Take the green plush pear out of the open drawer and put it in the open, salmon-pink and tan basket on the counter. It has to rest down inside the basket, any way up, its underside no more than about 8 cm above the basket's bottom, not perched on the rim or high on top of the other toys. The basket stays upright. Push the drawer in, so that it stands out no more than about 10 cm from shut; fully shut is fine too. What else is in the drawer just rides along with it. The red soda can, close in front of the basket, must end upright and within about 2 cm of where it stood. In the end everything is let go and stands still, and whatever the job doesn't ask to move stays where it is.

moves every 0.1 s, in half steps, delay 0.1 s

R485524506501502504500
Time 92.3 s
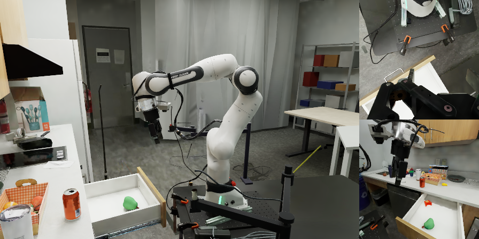C514 R476607543529595488489491401088e574526540

R468548513503504508500
R443590524506506515500
R426624534510510520500
R417648542511512522500
R414658548512512523500
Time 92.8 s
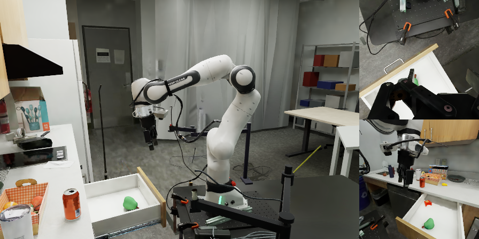C514 R465621545519598490487492401088e567524540

R415660549512512523500
R412660549513512525500
R414658548515514524500
R415660546515514524500
R421656545514512522500
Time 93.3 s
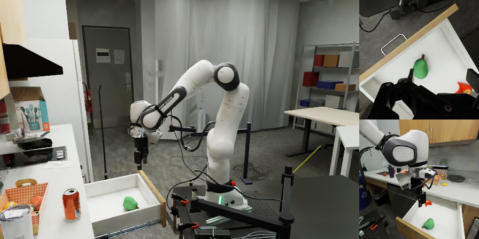C514 R448650552500600496481496402088e547522540

R424654542512512521500
R435638537511512519500
R445624530507510517500
R456596522505510514500
R465572516504508512500
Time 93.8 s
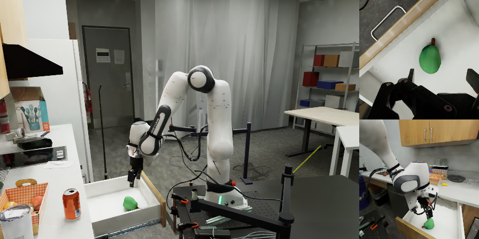C514 R438676558488599503475500403088e522526540

R471540508503504508500
R478518504
R484504502
R487496499
R490496500
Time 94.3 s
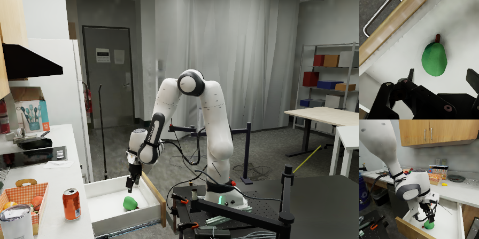C514 R435681559486599505474501403088e513529540

R492496499
R493498497
R496500498
hold
hold
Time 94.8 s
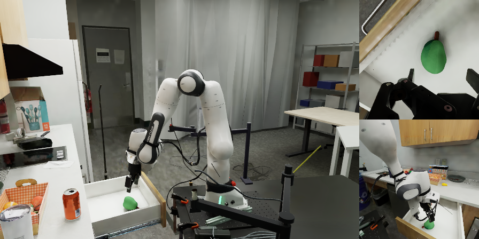C514 R434681559485599504473500404088e513529540

hold
hold
R496520501
R492536499
R486562501
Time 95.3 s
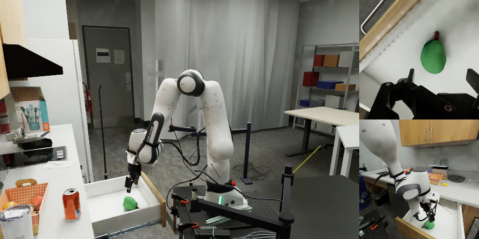C514 R434682559485599504473500404088e510531540

R480582502
R479590508
R478592511
R478586511
R480578510
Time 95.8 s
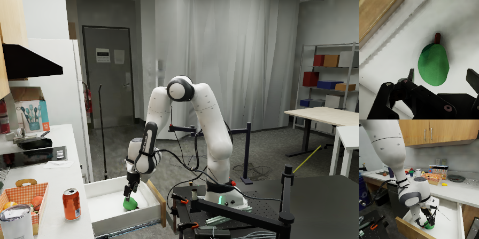C514 R432696558485599505473501404088e499538541

R481564508
R485550506
R487530507
R492514506
R494504505
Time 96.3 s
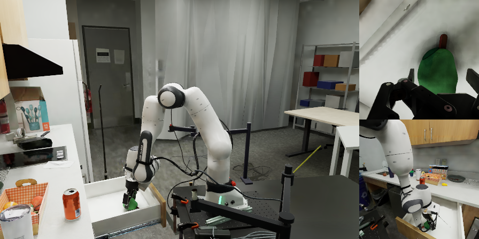C514 R430705559485599505473501404088e490546543

R497498502
hold
hold
hold
hold
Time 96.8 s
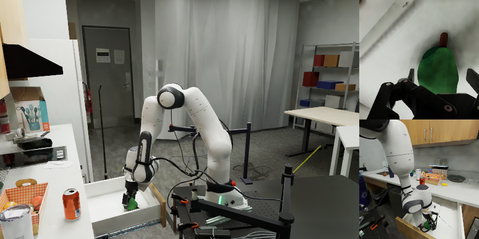C514 R429706559485599505473500404088e490546544

hold
hold
hold
R500498500500500500460
R500498500500500500460
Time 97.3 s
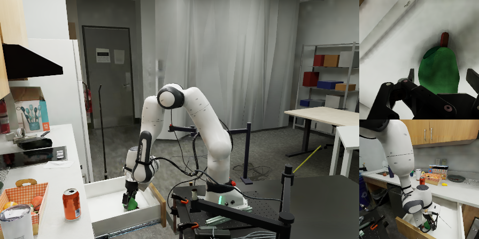C514 R429706559485599504473500404086e490546544

R500498500500500500460
R500498500500500500460
R500498500500500500460
R503498500500500500460
R503498500500500500460
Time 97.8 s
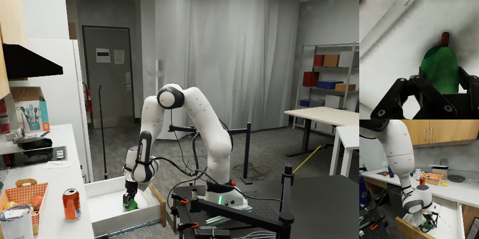C514 R429705559485599504473500404060e490546544

R503498500500500500460
R504474499
R509450499
R514410495
R523378491
R508350470499492498490
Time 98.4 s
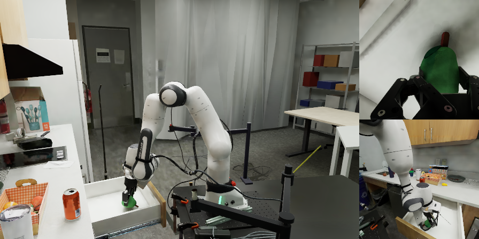C514 R428698560483598505473500404060e496541543

R493336449499486498490
R471334429500482500490
R460338420500482500490
R449348419500482500490
R437356420501482502490
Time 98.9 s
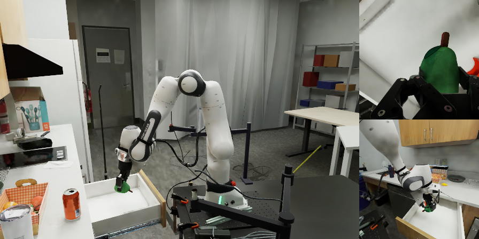C514 R419668548480598501485498401060e515529538

R425366421501484502490
R419374418503484500490
R411384411503484500490
R406390407503484500490
R400402402503484500490
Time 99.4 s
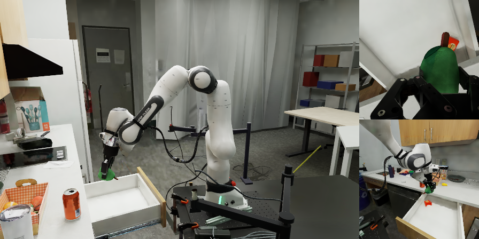C514 R404643531475597498498497400060e523526535

R393410400504484499490
R383426397504484499490
R373440392504482499490
R365460388504482499490
R358472385506482501490
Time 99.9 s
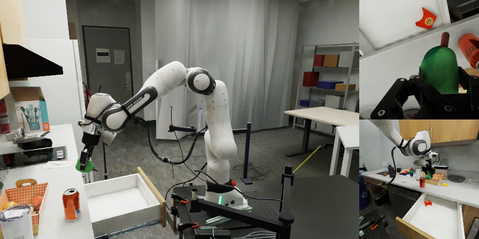C514 R385624510471596494511497401060e516529531

R353490382507482500490
R351500378507480500490
R350516381507480500490
R352526384507480500490
R366536400508484501490
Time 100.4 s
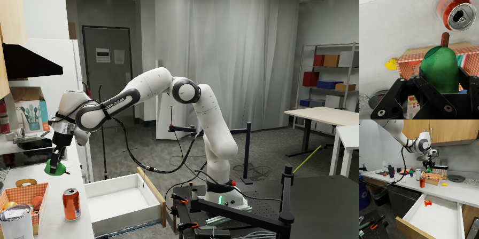C514 R363619487470595490523497403060e498541524

R378540410507486503490
R400540429507488503490
R419536443507490500490
R443530465507494500490
R463522480507498500490
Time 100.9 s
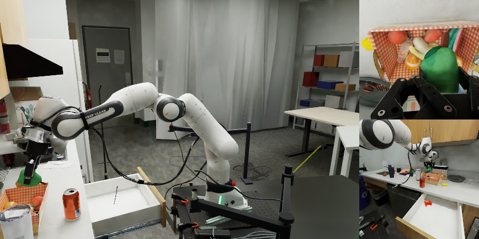C514 R347623474469594487531497405060e483557518

R479518491507498500490
R489516495508500497490
R495516496508500497490
R498518497508500497490
R496518495506500498490
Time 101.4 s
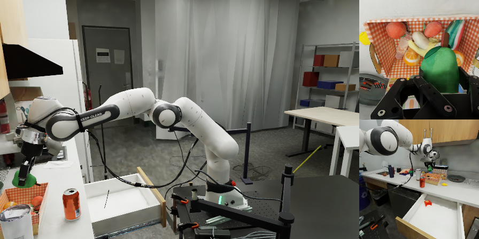C514 R344624474469594488531499405060e480563516

R498514497
R499506498
hold
R501496504
R502496503
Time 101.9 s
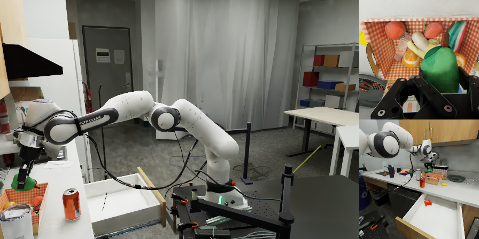C514 R344626473470595490532500405060e479565515

R502498503
R504500502
R504500502
R504500502
R504500502
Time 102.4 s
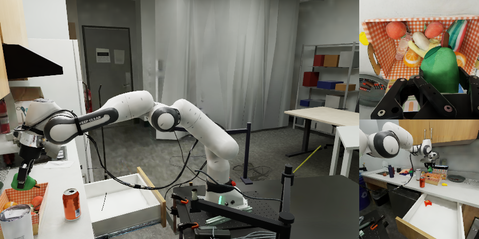C514 R344626473470595490531500405060e479565515

R504500502
R504500499
R504500499
R504500499
R504500502
R504500502
R504498502
R503498500
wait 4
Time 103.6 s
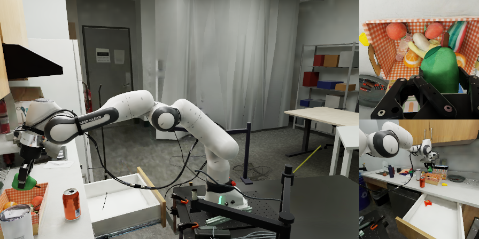C514 R344626473470595490531500405060e479565515

hold
hold
R494520495500498503490
R489540491
R481566484501494504490
R472586478500492507490
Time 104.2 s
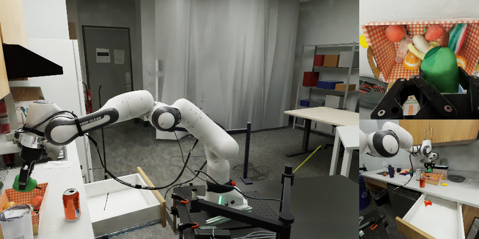C514 R345629473471595491531500405060e479565515

R465594476500492507490
R465594479500492507490
R463584483500494507490
R463572487499494508490
R462558488499494508490
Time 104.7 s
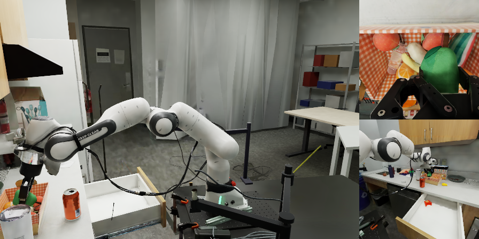C514 R343645471471595490532500405060e476571514

R463548490499494508490
R466530490500496507490
R469516491500496507490
R471508491500496507490
R473504493500496507490
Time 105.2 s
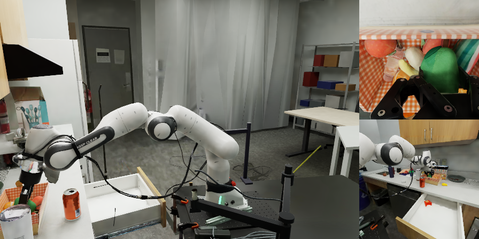C514 R342651470470595490533500405060e475575513

R475504493500496507490
R475506493500496507490
R475504493500496507490
R478498494500496507490
R482490496499498506490
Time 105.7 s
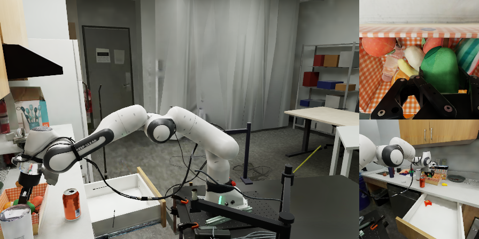C514 R340653470469595490534501406060e474577513

R490486497
R494488499
R500492500
hold
R506502501
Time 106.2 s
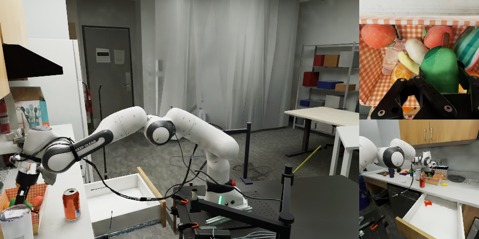C514 R338651469467594489534502406060e474579513

R506504501
R506504501
R506502501
R506502501
R506500501
R506500501
R506500501
R506500501
R504500502
R504498502
R503496500
R503496500
R503496500500500500529
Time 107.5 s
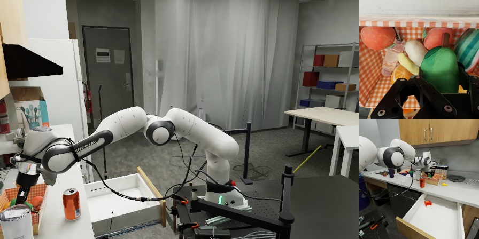C514 R339652469467594490534502406060e474579513

R503496500500500500529
R503496500500500500529
R503496500500500500522
R503498500500500500513
R501500502500500500505
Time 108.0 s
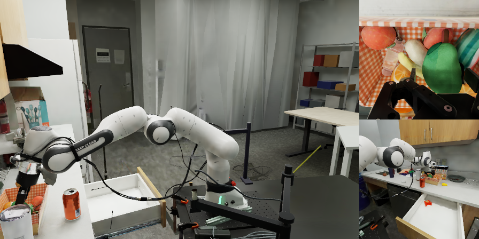C514 R339651469467594490535502406089e474578513

hold
hold
hold
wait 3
R501474502
R506450501
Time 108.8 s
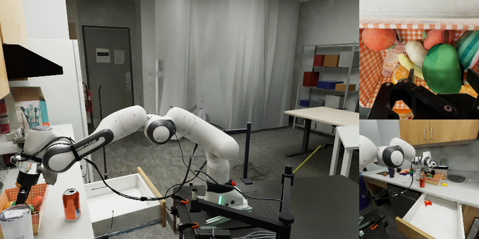C514 R339651470468594490534502406088e475576513

R523406511
R541372522
R578374557501498492500
R614390586503498488500
R642426612504496485500
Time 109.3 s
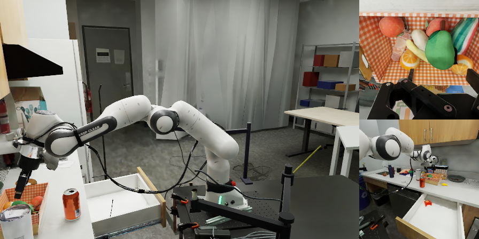C514 R343631475465593490534502406088e481562517

R663454624503496483500
R677488626503496483500
R688520623502494482500
R690550619500494483500
R686560617498496484500
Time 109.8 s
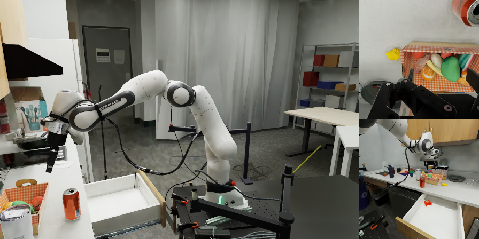C514 R367622499473596493536504407088e500538527

R671552614497496490500
R658536613498496494500
R647530611498498497500
R640528611498498497500
R631532610496498498500
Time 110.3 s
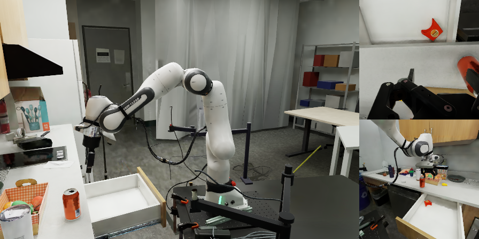C514 R398633522482598495539503408088e520527534

R626536609496498498500
R620538608497498500500
R616540606497498500500
R613538606497498500500
R609536606498498501500
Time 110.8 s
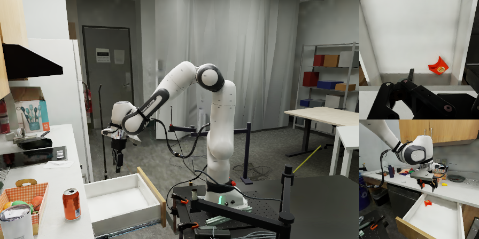C514 R424645544489599496540501409088e535523538

R607536608498498501500
R604534610498498501500
R602536614501498502500
R599538616501498502500
R593550618504496502500
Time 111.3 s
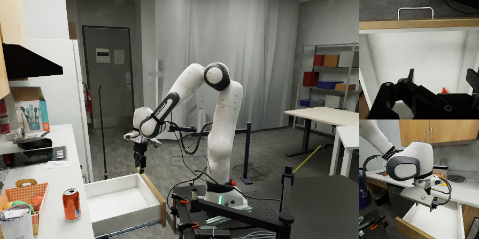C514 R450657564494600495541498409088e543522541

R587562617506496501500
R566584605506496501500
R548602594506496498500
R517610574506498498500
R492612560508500497500
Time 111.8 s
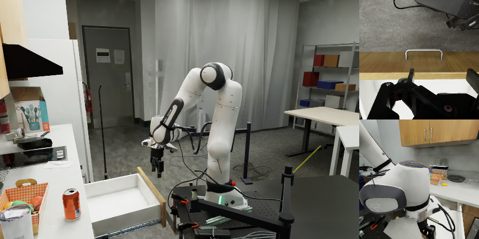C514 R469673578495600495544498410088e540523544

R471596548508500497500
R458580540508498497500
R449548535507498500500
R446524534
R449508532
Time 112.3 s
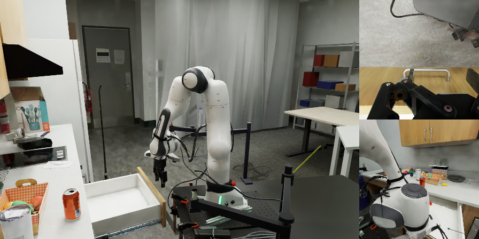C514 R471687580499600497545497411088e522526547

R451500531504502505500
R452496530504502505500
R459498525
R470500517
R484502509
